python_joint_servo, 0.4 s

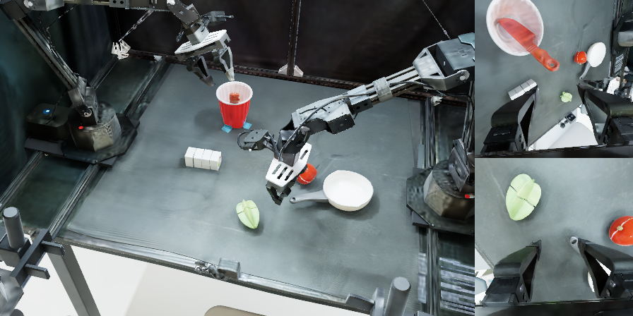R joints 17 12 15 -2 56 36, -120 -78 74, 0 12 -99, 96 -29 -3, 52. L joints 24 -20 29 -18 54 -48, 86 130 213, -4 -53 -85, -19 -83 53, 58. Camera -858 -157 931, 68 18 -71, 25 -97 0
right.servo_j([0.300, 0.202, 0.260, -0.042, 0.976, 0.635])
right.gripper.move(0.052)
left.servo_j([0.426, -0.346, 0.500, -0.311, 0.935, -0.833])
left.gripper.move(0.058)

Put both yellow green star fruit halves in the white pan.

right.servo_j([0.346, 0.312, 0.083, -0.106, 1.066, 0.963])
left.servo_j([0.525, -0.169, 0.325, -0.371, 1.144, -1.009])
